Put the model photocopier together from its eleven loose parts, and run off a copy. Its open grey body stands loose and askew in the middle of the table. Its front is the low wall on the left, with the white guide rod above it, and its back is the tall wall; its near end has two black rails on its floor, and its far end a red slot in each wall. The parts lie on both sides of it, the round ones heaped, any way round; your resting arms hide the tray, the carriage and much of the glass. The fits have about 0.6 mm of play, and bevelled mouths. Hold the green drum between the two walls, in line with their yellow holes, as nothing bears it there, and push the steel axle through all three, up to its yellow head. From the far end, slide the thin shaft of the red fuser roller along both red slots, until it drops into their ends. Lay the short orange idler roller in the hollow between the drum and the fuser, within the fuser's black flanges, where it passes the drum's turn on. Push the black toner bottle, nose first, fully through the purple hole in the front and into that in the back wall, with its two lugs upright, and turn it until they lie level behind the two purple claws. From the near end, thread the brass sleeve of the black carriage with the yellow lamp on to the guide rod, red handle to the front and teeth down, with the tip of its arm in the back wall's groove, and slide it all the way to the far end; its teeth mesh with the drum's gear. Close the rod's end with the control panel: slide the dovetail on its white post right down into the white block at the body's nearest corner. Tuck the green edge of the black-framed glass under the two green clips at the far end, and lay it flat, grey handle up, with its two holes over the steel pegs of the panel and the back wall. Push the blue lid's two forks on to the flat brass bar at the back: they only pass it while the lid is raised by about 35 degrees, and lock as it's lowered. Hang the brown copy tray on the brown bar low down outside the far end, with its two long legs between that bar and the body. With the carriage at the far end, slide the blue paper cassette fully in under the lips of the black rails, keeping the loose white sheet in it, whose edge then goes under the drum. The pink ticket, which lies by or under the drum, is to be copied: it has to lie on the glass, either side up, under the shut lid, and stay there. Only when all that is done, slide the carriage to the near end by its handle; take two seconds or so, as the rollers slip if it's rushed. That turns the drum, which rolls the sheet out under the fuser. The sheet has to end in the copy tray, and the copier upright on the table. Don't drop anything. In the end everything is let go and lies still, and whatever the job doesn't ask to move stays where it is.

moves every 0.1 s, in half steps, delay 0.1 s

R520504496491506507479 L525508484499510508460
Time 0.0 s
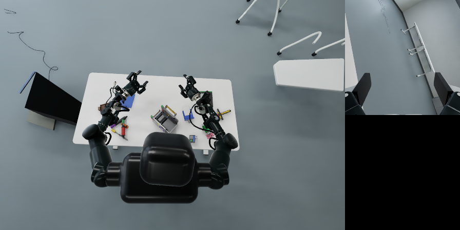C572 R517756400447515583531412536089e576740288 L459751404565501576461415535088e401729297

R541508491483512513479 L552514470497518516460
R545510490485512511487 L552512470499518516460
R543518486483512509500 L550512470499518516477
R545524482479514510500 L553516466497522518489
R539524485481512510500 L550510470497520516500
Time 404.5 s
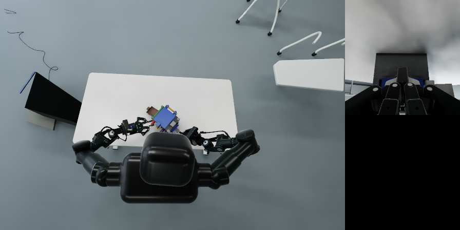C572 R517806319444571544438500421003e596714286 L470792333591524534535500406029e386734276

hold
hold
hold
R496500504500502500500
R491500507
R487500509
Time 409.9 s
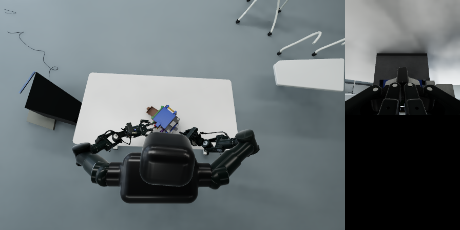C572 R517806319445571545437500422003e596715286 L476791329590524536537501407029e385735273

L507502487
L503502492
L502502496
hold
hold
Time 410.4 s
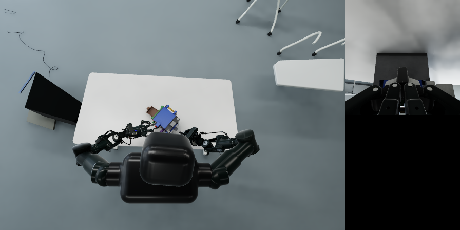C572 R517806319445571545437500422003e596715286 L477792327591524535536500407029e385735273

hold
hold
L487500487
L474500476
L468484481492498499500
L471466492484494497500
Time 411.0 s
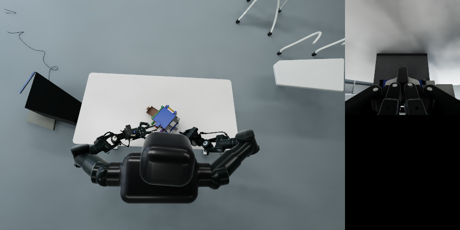C572 R517806319445571545437500422003e596715286 L475792324591525533535498406029e383734271

L479444514475488494500
L484430529469486492500
L489436537469486492500
L489448537471486492500
L491464537469488492471
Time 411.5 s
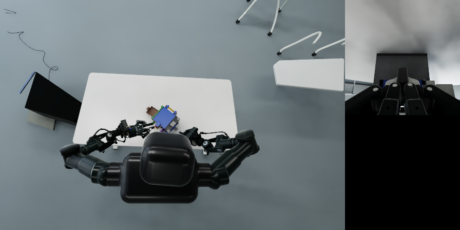C572 R517806319445571545437500422003e596715286 L472779326589529534542470414029e377725270

L491476537469488492471
L491482537469486492484
L491486535467486491500
L491490537467488491500
L491494539469488492500
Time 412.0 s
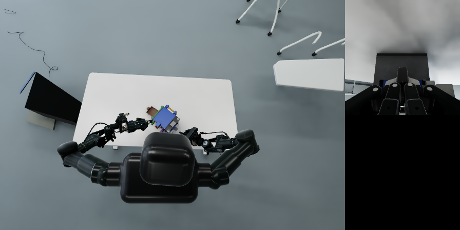C572 R517806319445571545437500422003e596715286 L470776332588533533547441434000e376722272

L493492539469488492500
L493494537467488493500
L493494537467488493500
L493494537467488491500
L493494537469488491500
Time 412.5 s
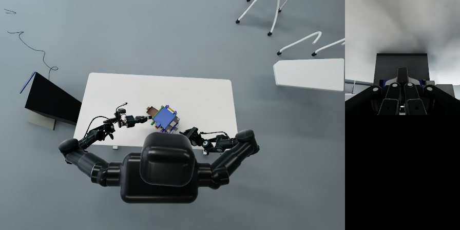C572 R517806319445571545437500422003e596715286 L469776339588536530546420462000e378722276

L493496537469488492500
L493496537467488493500
L493498537467488491500
L493506537467490491500
L495512535467490491500
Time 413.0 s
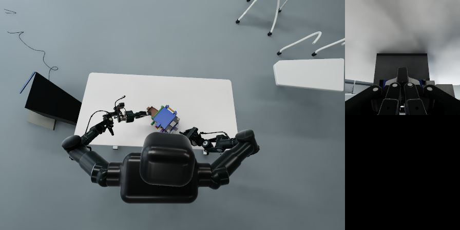C572 R517806319445571545437500422003e596715286 L467776346589538526540409494000e381723281

L495526535467488491500
L495540533469490491500
L498528522482494495500
L501522514494496498500
L501524508498498500500
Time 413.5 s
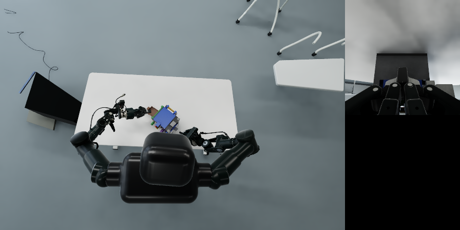C572 R517806319445571545437500422003e596715286 L466784352590537524533408519000e387727286

L498526506496498500500
L498522506e515502517
L498518506e513498517
L499512510500500500500
L499510510
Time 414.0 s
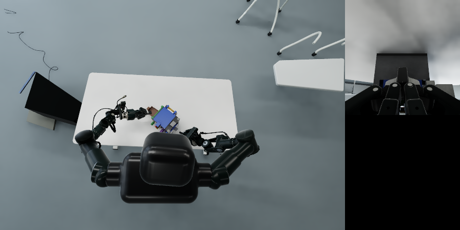C572 R517806319445571545437500422003e596715286 L466790352590537523533408522000e391729288

L499512508
L499510508498498500500
L498508506
L498502506
L498498506
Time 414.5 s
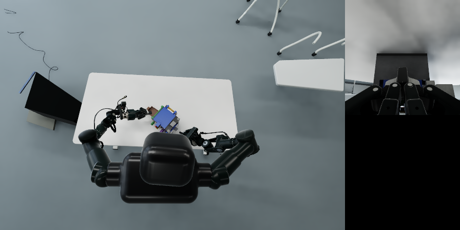C572 R517806319445571545437500422003e596715286 L466793353590537523532408523000e394731290

L498498506
L498498506
L498498506
L498496504
L498498502
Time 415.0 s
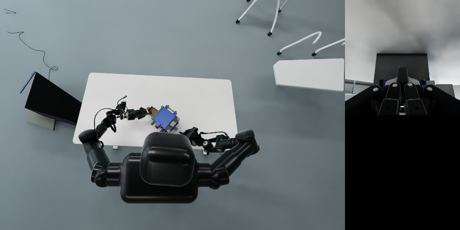C572 R517806319445571545437500422003e596715286 L466793353590537523532408523000e394731290

L498498504
hold
hold
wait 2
L516504501
L530510504
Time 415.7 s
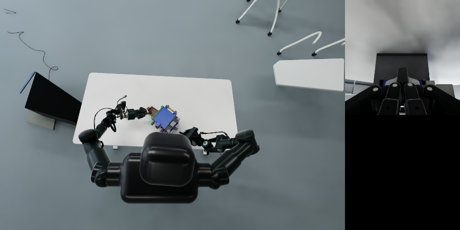C572 R517806319445571545437500422003e596715286 L466793353590537523532408523000e394731290

L537512505
L533512505
L522508502
L518508503
L516508505
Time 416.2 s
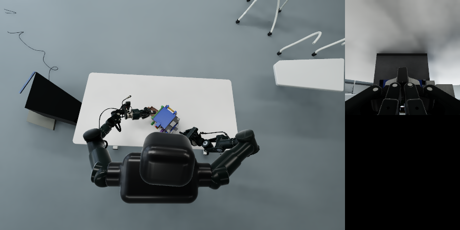C572 R517806319445571545437500422003e596715286 L474795354590537523532408523000e399733291

L518508503
L516508501
L510506501
L508508499
L508510497
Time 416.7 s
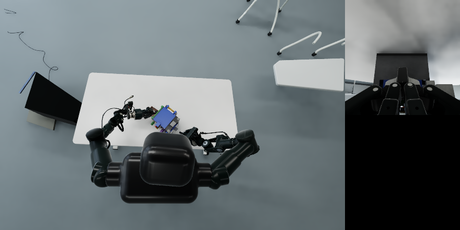C572 R517806319445571545437500422003e596715286 L477796355590537523532408523000e401734292

L508510495
L505510494
L502508496
L502506496
L500504498
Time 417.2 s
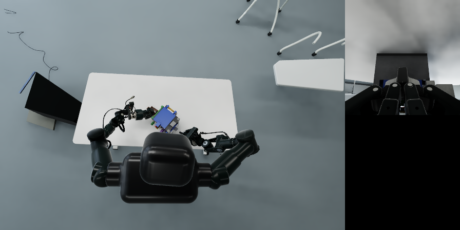C572 R517806319445571545437500422003e596715286 L479798354590537523532408523000e402735292

L500504498
L500504498
L500504498
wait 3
L502502498
L504504496
L504502496
L504502496
L502502496
L502502496
L504502496
L502502496
L502502496
L502502496
L502502496
L502502496
L502502496
L502502496
L502502496
L503500494
L505498494
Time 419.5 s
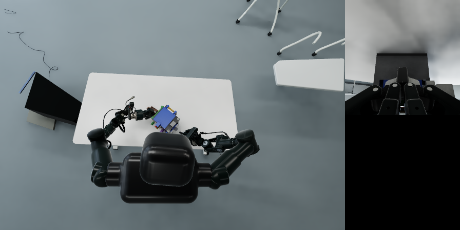C572 R517806319445571545437500422003e596715286 L479798354590537524532408523000e402735292

L507498491
L509500491
L509500489
L505504492
L505506490
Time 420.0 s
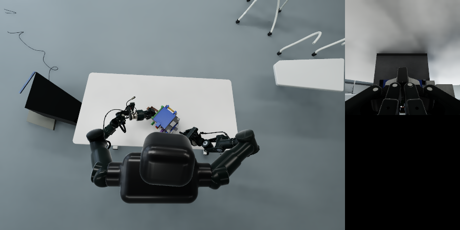C572 R517806319445571545437500422003e596715286 L481796353590536524531408523000e401735291

L503508492
L501508492
L503508490
L505508490
L507508487
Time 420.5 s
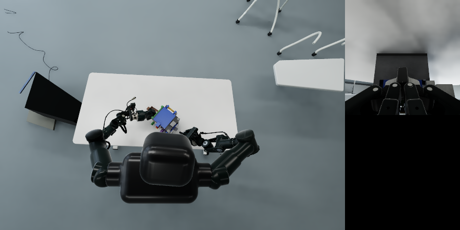C572 R517806319445571545437500422003e596715286 L482796353590536525531408523000e400735291

L509508485
L511506483
L512506481
L516506479
L516506479
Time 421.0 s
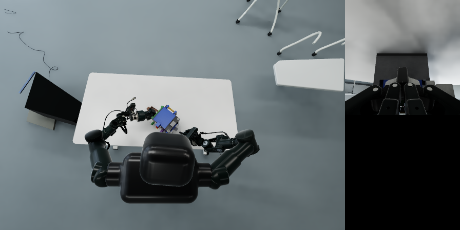C572 R517806319445571545437500422003e596715286 L482796353589537526531408523000e400735290

L514506479
L512506481
L512506481
L512506481
L512506481
L512506481
L512506481
L512506481
L512506481
L512506481
L512506481
L512506481
L503504488
L496502494
L494502497
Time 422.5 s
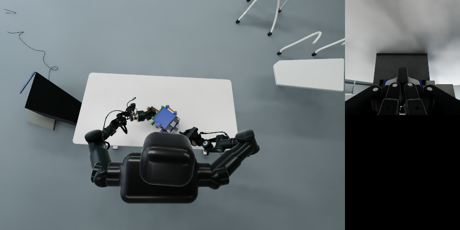C572 R517806319445571545437500422003e596715286 L482796352590537525531408523000e400735290

L490502503
L489502509
L485502513
L485500513
L485502513
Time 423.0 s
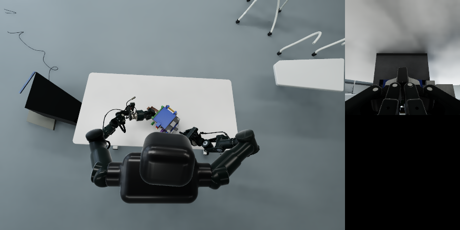C572 R517806319445571545437500422003e596715286 L481796352590537522532408524000e401735291

L485504515
L489502515
L495498510
L497496508
L497494508
